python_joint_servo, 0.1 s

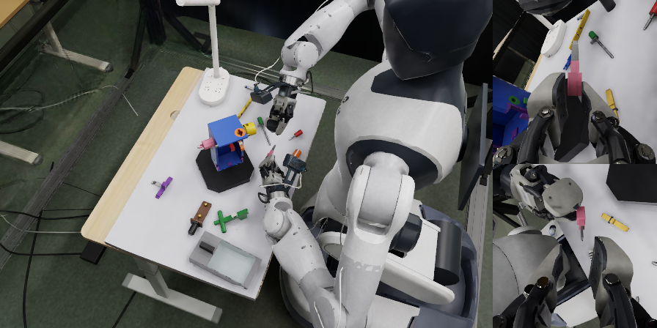R joints 21 -30 -42 -122 28 -8 30, 310 -54 163, 2 76 -65, 70 -47 -53, 26. L joints 96 -46 -44 -110 109 -1 18, 304 15 103, 45 -89 -10, -70 -28 -66, 13. Camera 110 743 1244, 19 -51 -84, -94 -35 0
right.servo_j([0.370, -0.532, -0.739, -2.137, 0.489, -0.131, 0.531])
right.gripper.move(0.026)
left.servo_j([1.674, -0.811, -0.763, -1.926, 1.909, -0.024, 0.319])
left.gripper.move(0.013)

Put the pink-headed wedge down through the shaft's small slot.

right.servo_j([0.336, -0.516, -0.757, -2.136, 0.452, -0.162, 0.490])
left.servo_j([1.675, -0.811, -0.764, -1.926, 1.909, -0.024, 0.319])
left.gripper.move(0.000)
